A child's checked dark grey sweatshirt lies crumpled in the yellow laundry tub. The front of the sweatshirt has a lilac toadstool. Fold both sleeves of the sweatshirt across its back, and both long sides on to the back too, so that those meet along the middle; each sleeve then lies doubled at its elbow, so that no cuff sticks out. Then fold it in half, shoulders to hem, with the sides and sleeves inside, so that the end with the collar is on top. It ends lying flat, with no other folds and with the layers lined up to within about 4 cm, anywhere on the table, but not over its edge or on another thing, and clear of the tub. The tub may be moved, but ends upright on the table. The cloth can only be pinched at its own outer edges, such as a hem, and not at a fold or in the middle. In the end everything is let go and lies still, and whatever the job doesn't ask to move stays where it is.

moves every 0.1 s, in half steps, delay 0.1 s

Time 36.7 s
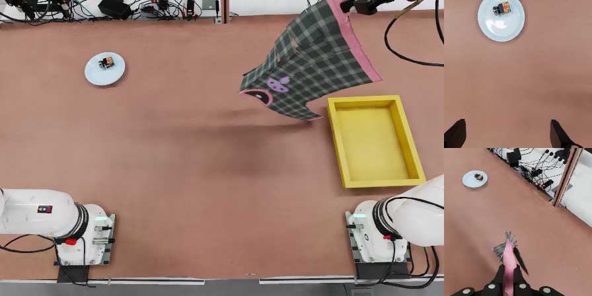C569 R561609369453577543565498576011e650597242 L380641401499600495600501505089e369589289

R412592404502490510490
R412594406500490510490
R412594406500488510490
R412594408498488510490
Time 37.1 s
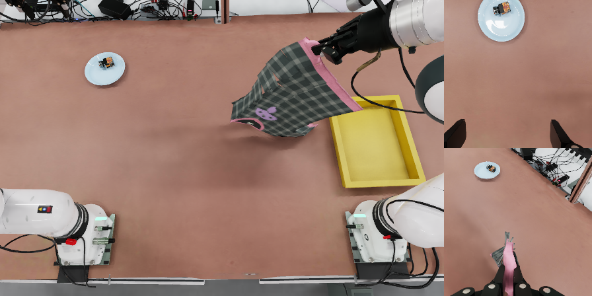C569 R549625355452577541561496579011e653601236 L380641401499600495600501505089e369589289

R414594410498488510490
R416594412498488508490
R416596412496488508490
R416596412496488508490
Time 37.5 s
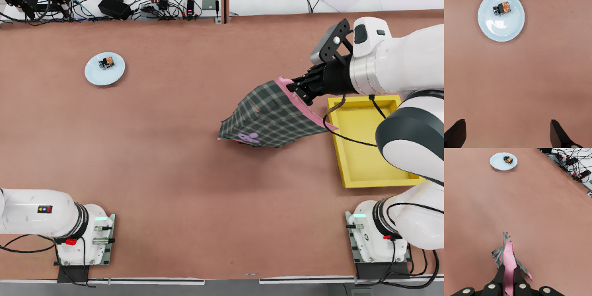C569 R537642342450578538556496583011e656603234 L380641401499600495600501505089e369589289

R416598414496486508490
R414600416496486506490
R408604418494486502490
R404608420492488500490
